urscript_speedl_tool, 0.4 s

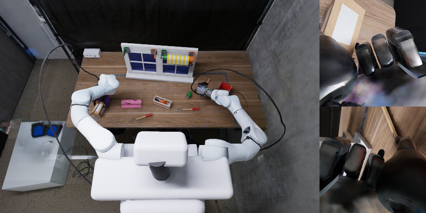R 314 1254 791, 34 70 62, 87 0 -48, 33, tips -23 -140 244, -22 -183 245, -5 -142 145, 20 -138 143, 37 -147 131. L -471 1241 649, -5 75 -66, -93 21 30, 73, tips -51 125 233, -53 211 231, -20 155 132, 0 156 130, 15 166 116. Camera 1308, -1 89 46, 100 2 0

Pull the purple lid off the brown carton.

speedl(in_tool([0.000, 0.000, 0.000, 0.00, 0.00, 0.00]), a=5) # right
rq_move(159) # right
set_thumb([0.000, 0.000, 0.000]) # right
set_index([0.000, 0.000, 0.000]) # right
set_middle([0.000, 0.000, 0.000]) # right
set_ring([0.000, 0.000, 0.000]) # right
set_little([0.000, 0.000, 0.000]) # right
speedl(in_tool([0.000, 0.003, 0.032, -0.01, 0.01, 0.00]), a=5) # left
rq_move(56) # left
set_thumb([0.000, 0.000, 0.000]) # left
set_index([0.000, 0.000, 0.000]) # left
set_middle([0.000, 0.000, 0.000]) # left
set_ring([0.000, 0.000, 0.000]) # left
set_little([0.000, 0.000, 0.000]) # left
